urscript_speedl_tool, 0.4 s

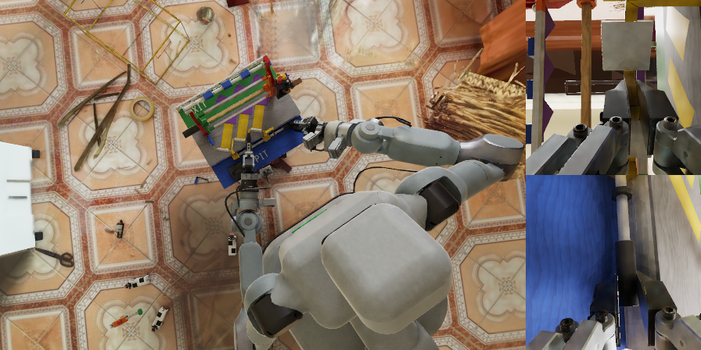R 98 1224 244, -75 61 27, -36 -70 61, 14. L -46 1165 193, 0 -1 100, -1 100 1, 8. Camera 1533, 0 100 5, 100 0 0

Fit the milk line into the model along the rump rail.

speedl(in_tool([-0.002, -0.001, -0.001, 0.01, 0.01, -0.01]), a=5) # right
rq_move(182) # right
speedl(in_tool([0.000, 0.001, 0.000, 0.00, 0.00, 0.00]), a=5) # left
rq_move(197) # left
